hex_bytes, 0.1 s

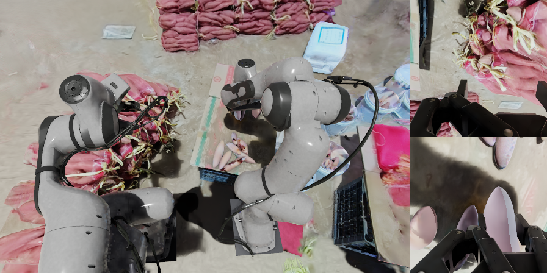R 168 1025 697, 0 100 -2, -99 0 -11, 42. L -307 710 493, -4 89 45, -100 -2 -6, 89. Camera 1138, 0 88 47, 100 0 0

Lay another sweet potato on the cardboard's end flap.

74289C88C7FC8148EBF97800800800800800800000
